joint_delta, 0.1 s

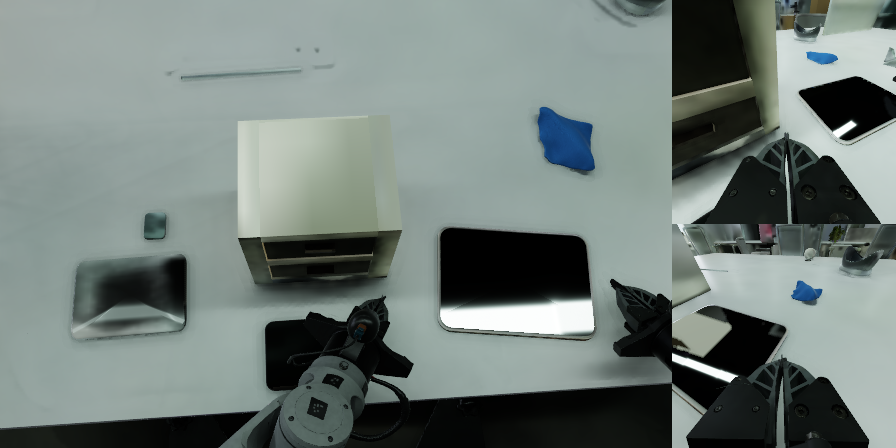R joints -104 -52 107 -77 19 11 40, 441 -435 33, 80 26 -54, 30 -95 0, 0. L joints 83 -73 -39 -100 -31 31 27, 432 -79 53, 73 -41 -55, -49 -87 0, 0. Camera 216 10 879, 38 -4 -93, -5 -100 2

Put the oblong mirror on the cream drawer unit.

R505496494507496494496500 L444409529626518470492500
